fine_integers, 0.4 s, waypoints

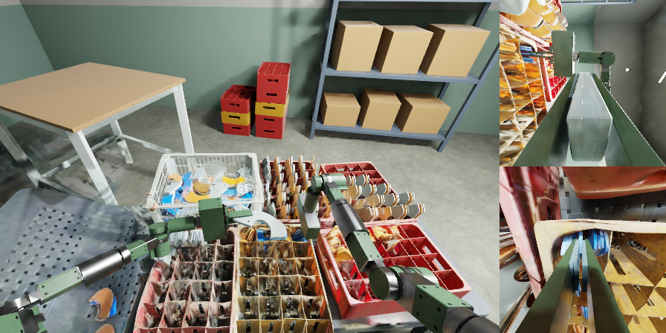R 712 -208 118, 7 0 -100, -100 -5 -7, 4. L 644 6 306, 18 -98 -1, 0 -1 100, 12. Base. Camera 135 -1 908, 79 0 -62, 0 -100 -1
71181,-20837,11775,-22388,21336,-690,360,64449,627,30638,15733,1357,1424,1194,0,0,0

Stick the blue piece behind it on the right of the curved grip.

71301,-21071,19548,-22706,21653,-39,0,64445,629,30631,15737,1356,1420,0,0,0,0
